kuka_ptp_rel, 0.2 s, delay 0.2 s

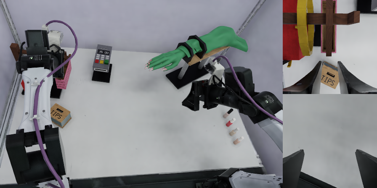R joints 25 68 76 -50 -2 11, 278 -157 266, 66 36 -66, 33 -93 -18, 88. L joints 9 93 88 -38 13 8, 431 347 225, 73 -9 -67, -10 -99 2, 28. Camera -118 200 859, 56 -21 -80, -11 -98 18

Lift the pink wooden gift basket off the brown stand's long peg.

L: PTP_REL {A1 -0.08, A2 -0.01, A3 -0.18, A4 0.32, A5 -0.28, A6 0.07}
L: GRIP(28.1)
